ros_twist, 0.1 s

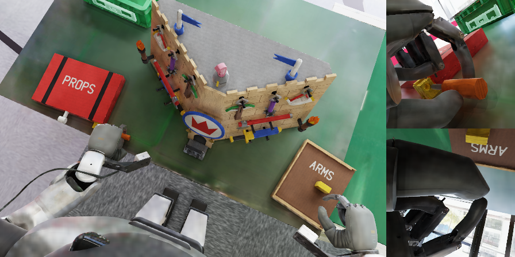R 297 -352 189, 25 37 -90, 96 5 29, 17, tips 97 103 120, 79 145 118, 44 105 59, 26 112 67, 5 111 69. L 294 259 19, 27 15 -95, -96 -4 -27, 16, tips 46 -109 135, 37 -146 128, 12 -108 69, -7 -113 76, -29 -111 74. Camera 183 -33 974, 22 9 -97, 36 -93 0

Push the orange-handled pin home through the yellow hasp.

right_twist: {linear: {x: 0.000, y: 0.000, z: 0.000}, angular: {x: 0.00, y: 0.00, z: 0.00}}
right_gripper: {position: 0.021}
right_thumb: {thumb_x: 0.000, thumb_y: 0.000, thumb_z: 0.000}
right_index: {index_x: 0.000, index_y: 0.000, index_z: 0.000}
right_middle: {middle_x: 0.000, middle_y: 0.000, middle_z: 0.000}
right_ring: {ring_x: 0.000, ring_y: 0.000, ring_z: 0.000}
right_little: {little_x: 0.000, little_y: 0.000, little_z: 0.000}
left_twist: {linear: {x: -0.007, y: 0.042, z: 0.005}, angular: {x: -0.01, y: 0.07, z: 0.00}}
left_gripper: {position: 0.000}
left_thumb: {thumb_x: 0.000, thumb_y: 0.000, thumb_z: 0.000}
left_index: {index_x: 0.000, index_y: 0.000, index_z: 0.000}
left_middle: {middle_x: 0.000, middle_y: 0.000, middle_z: 0.000}
left_ring: {ring_x: 0.000, ring_y: 0.000, ring_z: 0.000}
left_little: {little_x: 0.000, little_y: 0.000, little_z: 0.000}
